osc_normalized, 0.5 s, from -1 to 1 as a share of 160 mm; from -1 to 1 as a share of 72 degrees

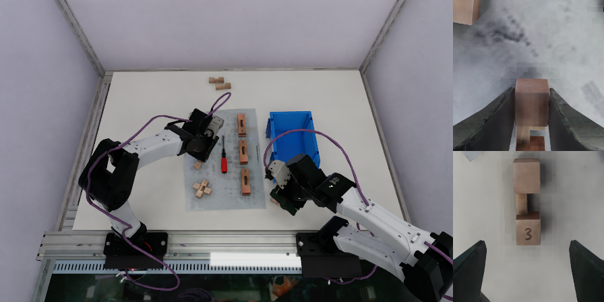R 130 -177 67, 27 41 -87, 83 -56 0, 53. L 309 95 33, 41 -26 -88, -55 -84 -1, 18. Camera -173 1 948, 48 2 -88, 1 -100 -2

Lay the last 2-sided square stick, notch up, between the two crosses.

[0.005, 0.006, -0.151, -0.004, 0.004, 0.007, -0.20, -0.009, 0.006, -0.078, -0.001, 0.003, 0.000, 1.00]
